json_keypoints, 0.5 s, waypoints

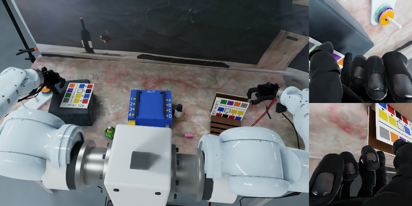R 489 -460 163, -3 56 -83, -99 12 11, 19, tips -26 -127 201, -3 -155 187, -7 -127 124, 12 -123 117, 18 -112 91. L 487 461 139, 1 -22 -98, 100 3 1, 34, tips -12 126 211, 5 158 202, 4 121 123, 13 120 110, 28 119 94. Camera -191 -32 915, 64 2 -77, 7 -100 3
{"right": {"points": [491.7, -527.0, 263.1, 508.0, -462.6, 161.3, 469.4, -457.9, 165.6], "thumb": [-26.5, -126.7, 201.2], "index": [-3.5, -155.2, 186.7], "middle": [-6.6, -127.0, 124.3], "ring": [12.3, -123.0, 116.8], "little": [18.4, -112.1, 91.3]}, "left": {"points": [485.5, 487.1, 255.8, 513.8, 461.7, 138.8, 459.9, 460.3, 138.5], "thumb": [-12.4, 125.9, 211.4], "index": [5.5, 157.5, 201.6], "middle": [4.2, 120.9, 123.4], "ring": [12.7, 120.0, 110.2], "little": [28.4, 118.7, 94.3]}}

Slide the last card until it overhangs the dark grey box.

{"right": {"points": [519.4, -419.8, 260.2, 521.6, -310.1, 207.2, 481.5, -311.4, 219.6], "index": [-2.9, -154.4, 186.1]}, "left": {"points": [485.3, 487.1, 255.7, 514.7, 461.7, 138.7, 458.7, 460.1, 138.4], "thumb": [-11.5, 125.9, 211.3], "index": [5.8, 156.9, 201.2]}}
